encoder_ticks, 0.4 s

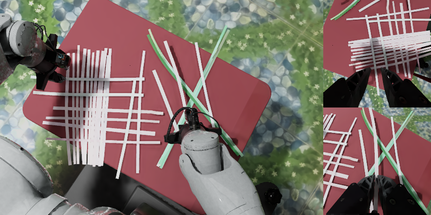R joints -72 -76 18 -76 50 39 -26, 302 63 53, 31 28 -91, 66 -75 -1, 8. L joints 111 -36 -86 -77 12 3 -55, 229 434 94, 10 -23 -97, -92 -39 0, 23. Camera 127 36 1172, 16 11 -98, 56 -83 0
1234,1186,2256,1187,2612,2487,1751,8,3315,1640,1066,1169,2190,2077,1418,23

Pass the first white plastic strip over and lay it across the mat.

1357,1194,2141,1200,2539,2510,1936,1,3176,1601,1190,1053,2302,2128,1323,30
